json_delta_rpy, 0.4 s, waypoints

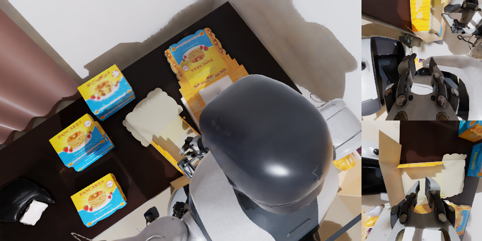R 192 62 94, 19 55 -81, 95 11 29, 13. L 39 164 89, 48 -72 -50, 10 -52 85, 30. Camera 110 139 1423, 14 -10 -99, -57 -82 0

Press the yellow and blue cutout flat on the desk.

{"right": {"position": {"x": 3.2, "y": 2.8, "z": 19.8}, "rotation": {"roll": 4.0, "pitch": -0.3, "yaw": -2.8}, "grip": 0.16}, "left": {"position": {"x": -0.2, "y": 1.5, "z": 0.3}, "rotation": {"roll": 0.1, "pitch": 0.0, "yaw": 0.0}}}
